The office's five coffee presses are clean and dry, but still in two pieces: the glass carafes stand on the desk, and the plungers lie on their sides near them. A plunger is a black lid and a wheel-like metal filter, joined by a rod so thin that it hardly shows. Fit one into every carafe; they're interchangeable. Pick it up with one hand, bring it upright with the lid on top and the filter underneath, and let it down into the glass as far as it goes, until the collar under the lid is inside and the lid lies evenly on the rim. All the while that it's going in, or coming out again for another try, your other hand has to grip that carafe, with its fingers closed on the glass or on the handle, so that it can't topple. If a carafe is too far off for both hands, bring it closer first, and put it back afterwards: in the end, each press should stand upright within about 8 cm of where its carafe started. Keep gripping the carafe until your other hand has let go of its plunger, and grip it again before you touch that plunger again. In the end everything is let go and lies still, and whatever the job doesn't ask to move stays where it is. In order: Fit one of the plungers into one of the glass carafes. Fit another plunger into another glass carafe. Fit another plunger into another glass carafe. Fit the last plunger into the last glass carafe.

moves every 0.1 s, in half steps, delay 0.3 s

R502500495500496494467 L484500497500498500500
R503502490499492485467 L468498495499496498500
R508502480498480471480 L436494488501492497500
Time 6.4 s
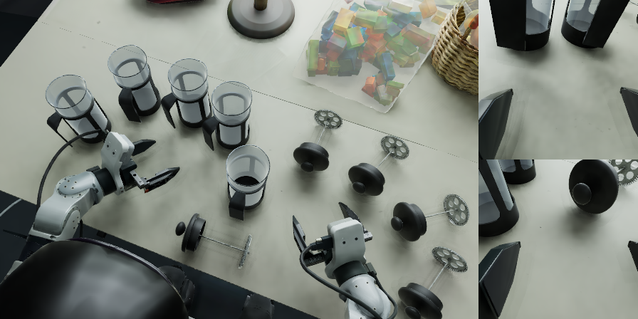C567 R532663294474535590596500527083e528642208 L462667323576532557564480426083e417646251

R509504473494472462500 L410488482506488498500
R513504465494464451500 L378480477508482499500
R514506458492458443500 L361472477509478501500
R517504455492454439500 L350458487514476503500
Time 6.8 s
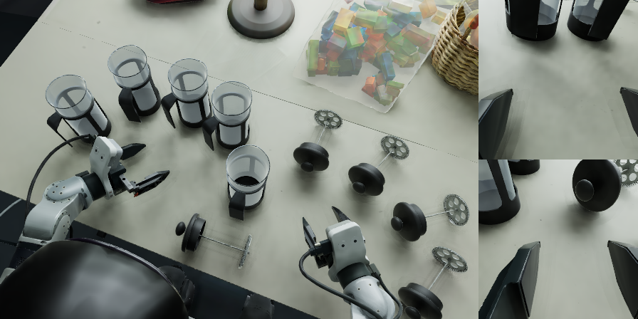C567 R533663291472539588593490535051e530640207 L455667320574532559566479428083e415644248

R519502453490452440500 L349448496517474504500
R522500451491450441500 L370436523521476505500
R527498452491450441500 L391426545526478505500
R531498450487448443500 L430424564527486505500
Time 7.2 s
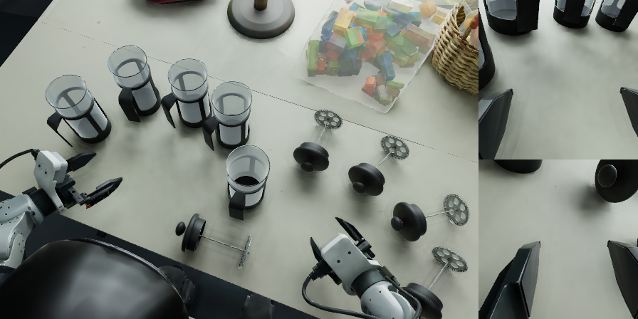C567 R535664284465555576572464559051e537633204 L431664316566530569575484436083e409639241

R534498449485448444500 L456424572527492503500
R538496447484448446500 L480442556520498501500
R539496445482446447500 L491460540513500500500
R544492445480446448500 L494480519
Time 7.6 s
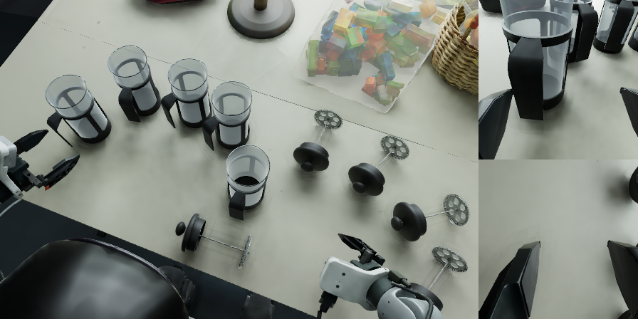C567 R539664275465572559533450580051e542624203 L416651325558521579581495442083e406637245

R548490446479446448500 L495488508
R555486447477448451500 L494494502
R562482449476448451500 L494494502
R569476451473450450500 L494494502
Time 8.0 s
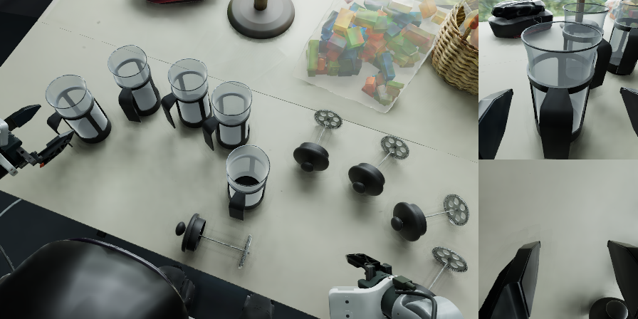C567 R545664265474588539487457589051e546615203 L415645331558515580581499441083e405636251

R575470455473450450500 L494494502
R573468462477458455500 L496494501
R571466467478464459500 L498496501
R557472476484476470500
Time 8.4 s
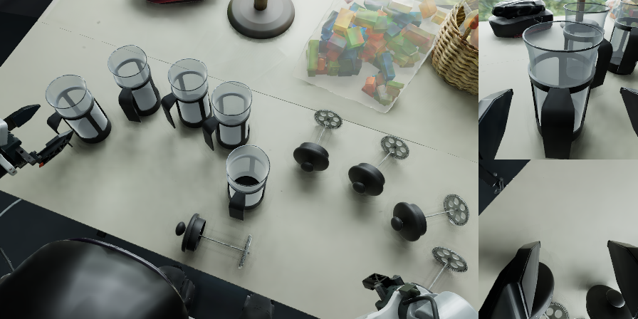C567 R554661256492598517448482583051e549607206 L415645331558515580581500441083e405636251

R546474485489484476500
R528484494495494487500
R517488500499498492500
R512490504
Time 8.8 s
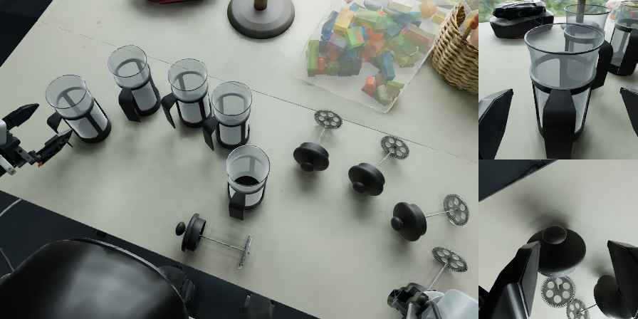C567 R564656250511599505429505570051e550601208 L415645331558515580581500441083e405636251

R510492503
R510492503
R510494503
R510494503
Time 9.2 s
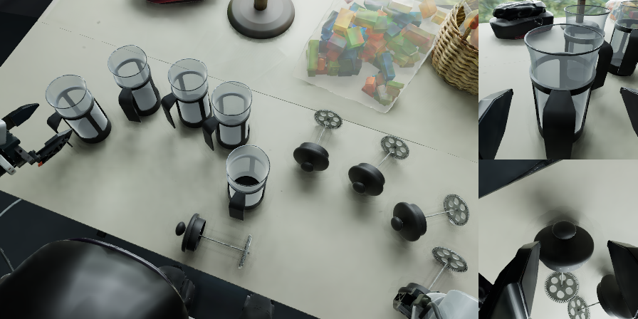C567 R565656249514599503427508568051e550600209 L415645331558515580581500441083e405636251

R505496502
hold
hold
hold
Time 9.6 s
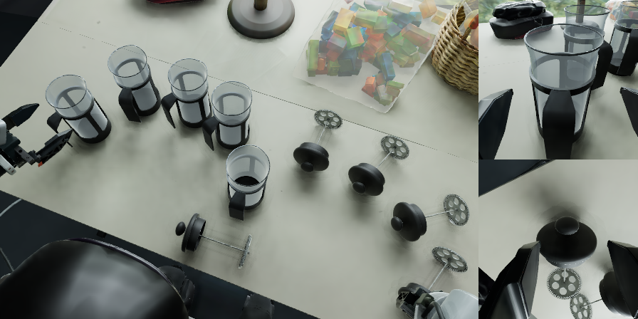C567 R567655249515599503428509568051e550600209 L415645331558515580581500441083e405636251

R504516499 L507498512
R506530500 L512496526
R509552497 L523498538
R511564494498502501500 L526504546
R510562492 L526510541
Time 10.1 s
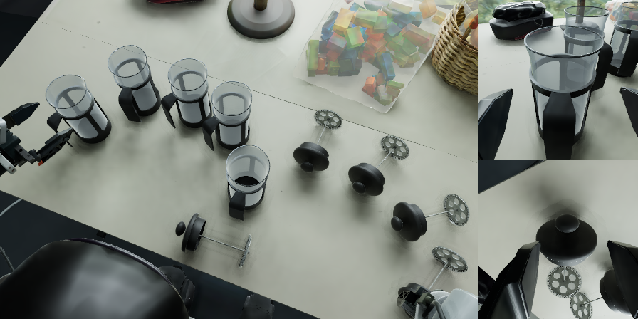C567 R567656250516599504428509568051e550601209 L415644333559514580581500441083e405636253

R508550493 L521514535
R506534493496500500487 L515520522
R502522495498498501487 L511520513
R500512496498498501460 L507514506
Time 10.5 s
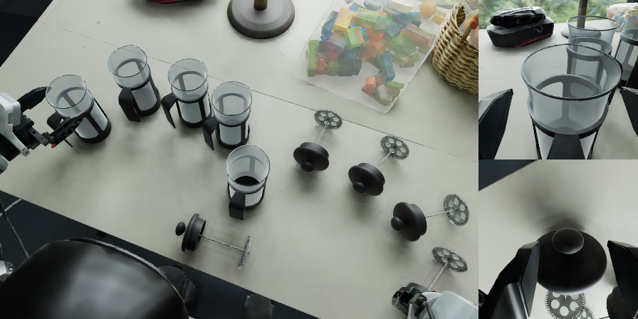C567 R569665250515599505428507569051e551608210 L420643340559513580581500441083e407636258

R497506499498498501462 L506508504
R498502501500500500476 L503504503
R497502499500500500476 L503502503
R497502499500500500476 L503502503
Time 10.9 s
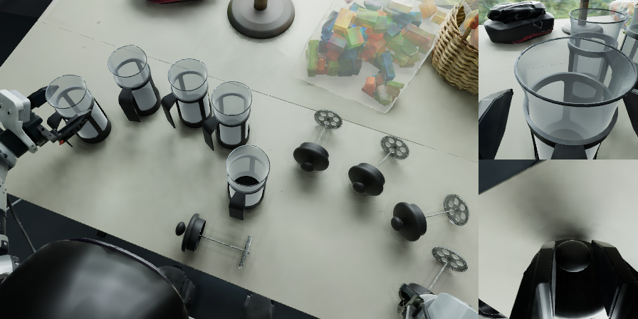C567 R570669250515599504428508569025e550611210 L421645342558515580581500441083e408637261

R496488500 L503502503503500501470
R496474500 L503502501501500502470
R489448517507502506490 L503500501500500500483
R484430538514506510490 L503500501500500500486
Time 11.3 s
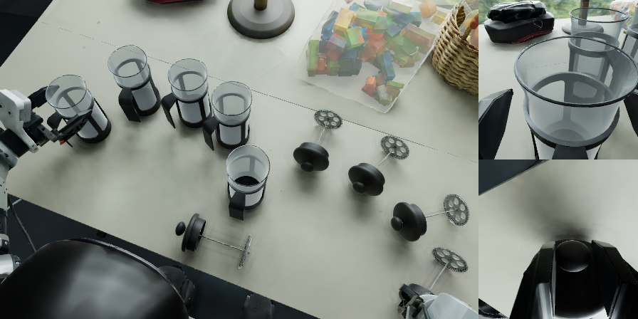C567 R570668249516599504428509569025e550610210 L421646342558515580581500441077e408637261

R464416563525510523490 L502494499500500500486
R446410580533514532490 L503488497500500500486
R423414586536516546490 L514484486
R410424585537516553490 L524480478
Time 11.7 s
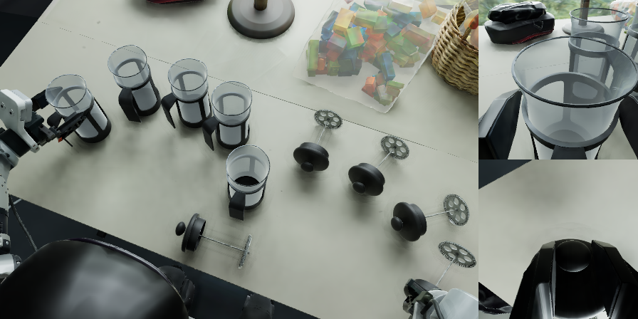C567 R568659252513599507429505570025e551604211 L422646342558515580581500441069e408637261

R401430577533514560490 L542482465
R398432574530512564490 L552482457
R394430570525510567490 L562480449
R393430563522508571490 L567480445
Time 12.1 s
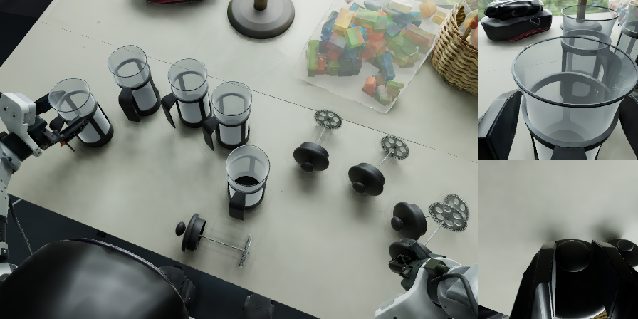C567 R556645267491596528438473573025e552598213 L424646339558517580581500442069e408637257

R394428559515508574490 L569482444506502500490
R397426555511506575490 L569484444
R399422555505506575490 L561490452
R400422552500504575490 L554494456
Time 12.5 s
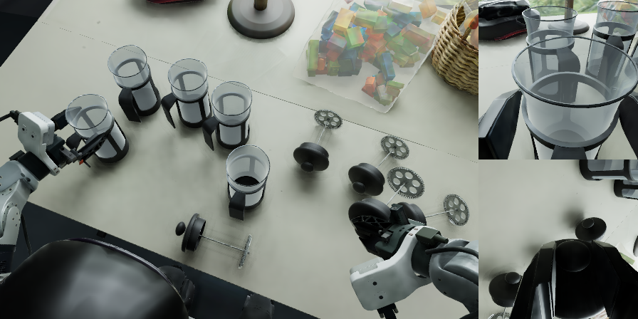C567 R538633280458580544459440569025e552600217 L434645330557517580582499442069e409640247

R400420552495504572490 L538500469
R402420552490502572490 L526504479
R401424554483502570490 L514506491
R399428555479502570490 L508504493
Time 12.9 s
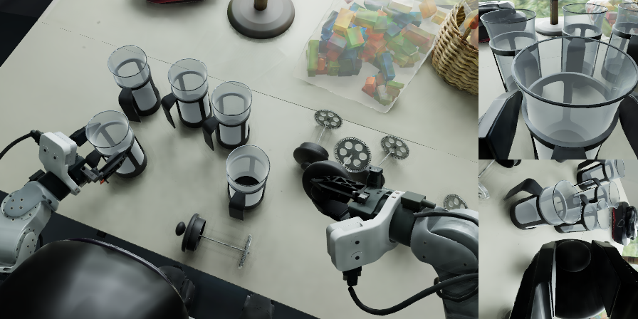C567 R520619290430553548491426567025e553606224 L444645322558516580581500442069e411641239

R395436556471504564490 L503502497
R392444559467506559490
R384456560461508551490
R379468560457510544490
